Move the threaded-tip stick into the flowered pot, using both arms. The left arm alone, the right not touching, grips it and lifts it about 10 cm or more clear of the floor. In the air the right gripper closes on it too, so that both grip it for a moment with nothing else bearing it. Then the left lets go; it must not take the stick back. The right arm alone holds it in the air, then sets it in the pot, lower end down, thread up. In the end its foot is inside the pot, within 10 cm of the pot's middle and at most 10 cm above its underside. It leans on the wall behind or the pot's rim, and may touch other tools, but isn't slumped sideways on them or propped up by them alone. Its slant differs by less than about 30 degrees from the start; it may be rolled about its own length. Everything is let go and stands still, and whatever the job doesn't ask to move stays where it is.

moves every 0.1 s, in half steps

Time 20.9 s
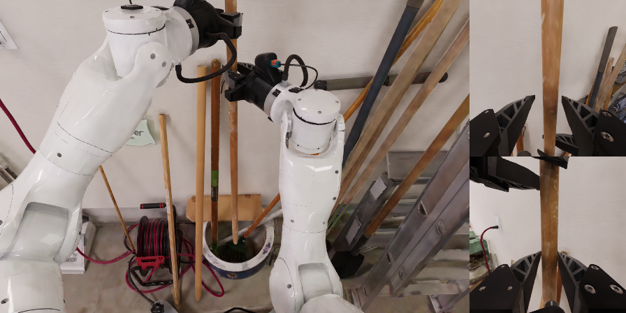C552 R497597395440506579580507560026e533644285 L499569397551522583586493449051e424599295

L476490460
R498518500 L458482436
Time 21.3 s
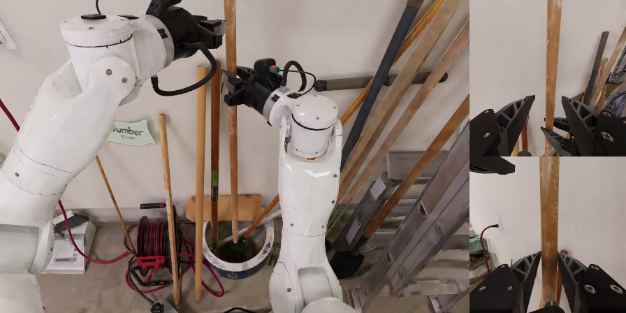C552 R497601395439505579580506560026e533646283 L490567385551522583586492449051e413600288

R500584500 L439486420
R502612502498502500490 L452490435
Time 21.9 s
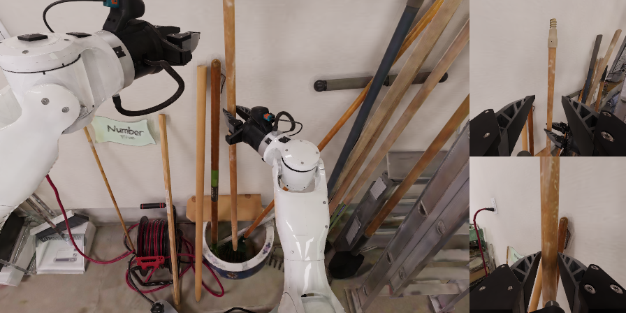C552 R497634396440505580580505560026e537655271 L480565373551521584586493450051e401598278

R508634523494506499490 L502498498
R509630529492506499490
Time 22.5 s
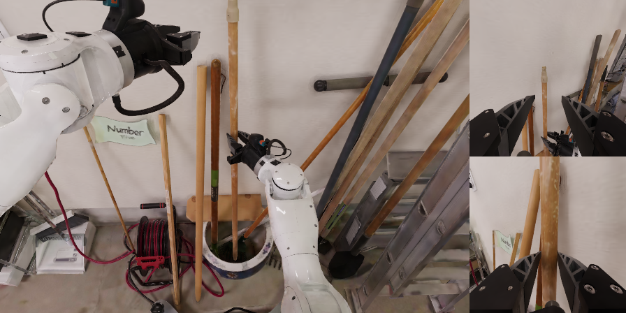C552 R499667406444510583583508555026e539653275 L480565373551521584586493450051e399595277

R511554535494506499490
R509542533496506500490
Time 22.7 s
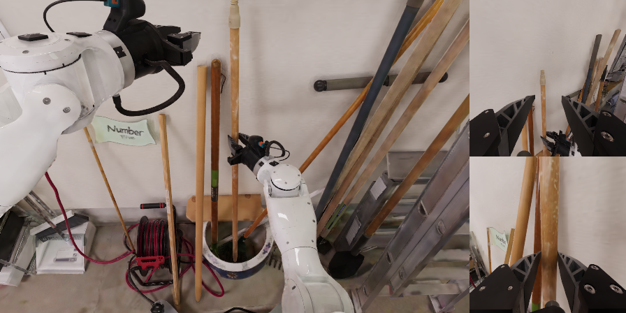C552 R499672409446511583584509553026e539651278 L480565373551521583586494449051e399595276

R507534531496506500490 Le491480491
R508526527 Le491480489
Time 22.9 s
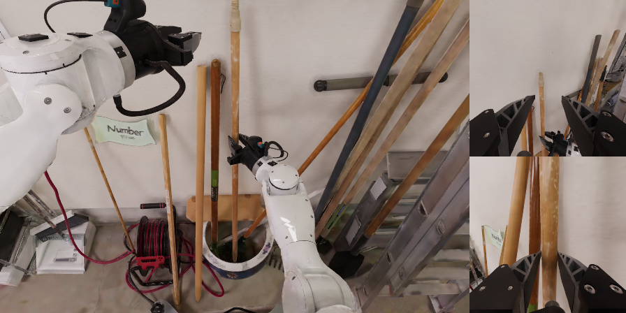C552 R499675411447512584585509552026e539650280 L481565373551521583586493449051e399594276

R508520525496502500490
R510512519
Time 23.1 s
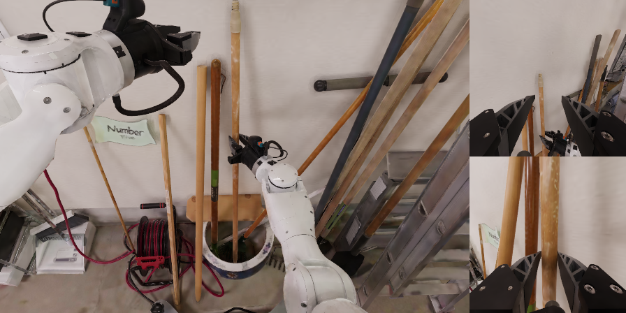C552 R500678414448514584585510551026e540647284 L480565373551521584586494449051e398593275

R509504517
R505502509
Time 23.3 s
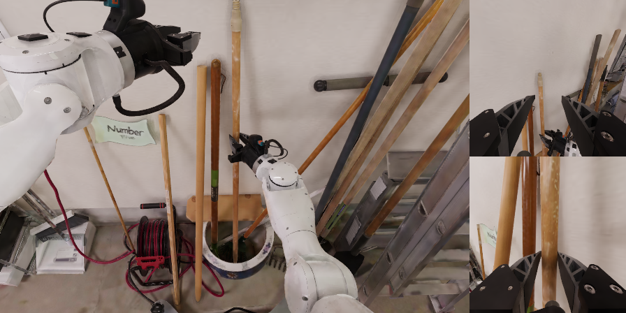C552 R500678415448514584585510551026e541646286 L480565373551521583586494449051e398593275

R506502505
R504502502
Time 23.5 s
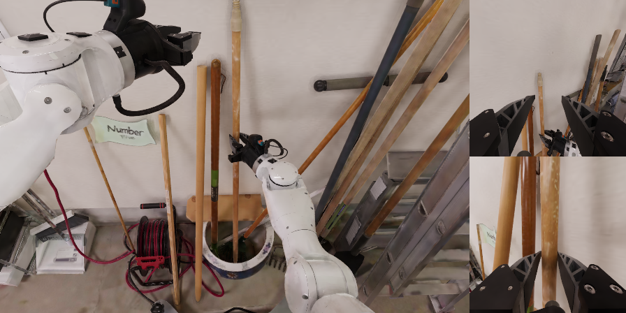C552 R500678415448514584585510551026e541645286 L480565373551521583586493449051e398593275

R504500502
R504500500
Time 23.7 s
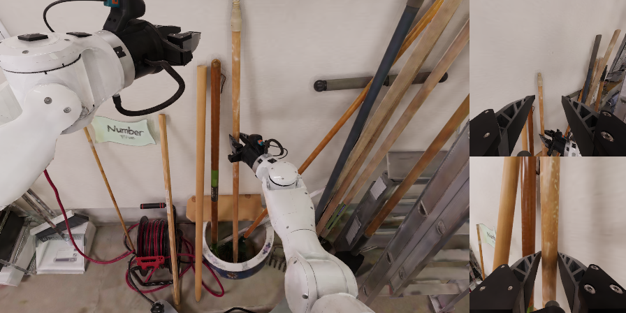C552 R500678415448514584585510551026e541645286 L480565373551521583586493449051e398593275

R504500500
hold
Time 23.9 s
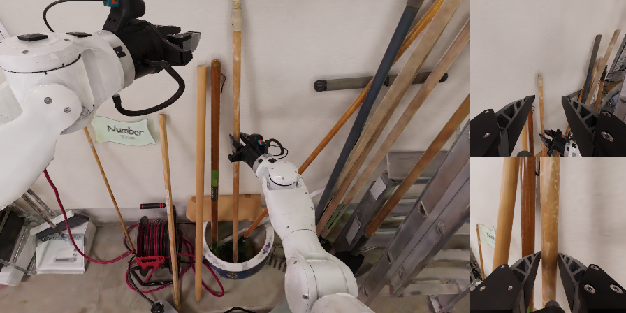C552 R501678415448514584585510551026e541645286 L480565373551521583586493449051e398593275

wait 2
R502502500500500500527
R502500500500500500527
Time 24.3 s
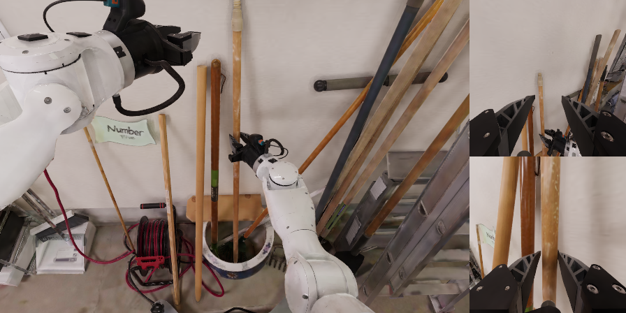C552 R501678415448514584585510551029e541645286 L480565373551521583586493449051e398593275

R500502500498500500522
hold
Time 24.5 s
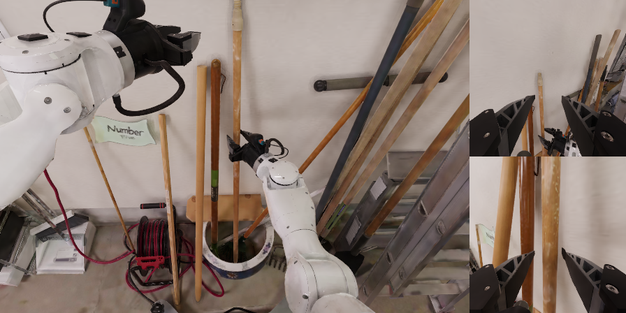C552 R501678416448514584586510551051e541645286 L480565373551521583586493449051e398593275

hold
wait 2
R514498475
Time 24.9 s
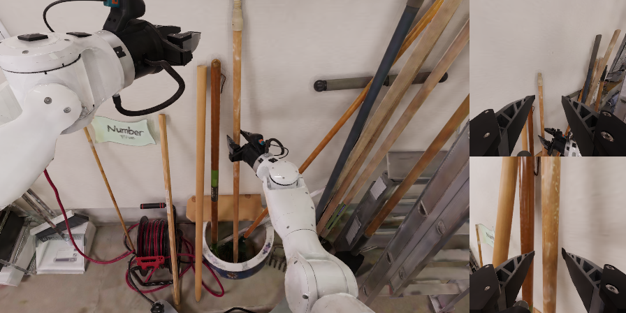C552 R501677415448514584585510551051e541646285 L480565373551521583586493449051e398593275

R531494451
R548492418
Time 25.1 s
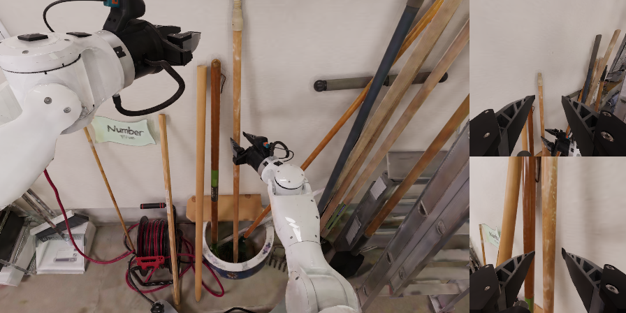C552 R504676411448514584585510551051e541650280 L480565373551521583586493449051e398593275

R557490401
R552492412
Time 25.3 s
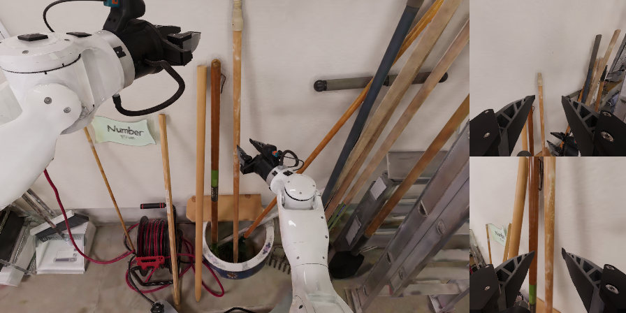C552 R509675402448514584585511551051e542657270 L480565373551521583586493449051e398593275

R542494432
R523498464
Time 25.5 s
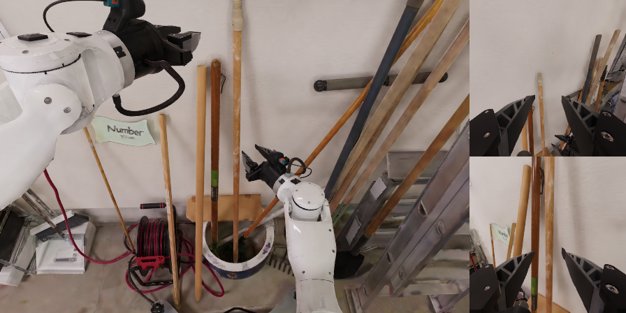C552 R514674394448514584585511551051e543660262 L480565373551521583586493449051e398593275

R511502487
hold
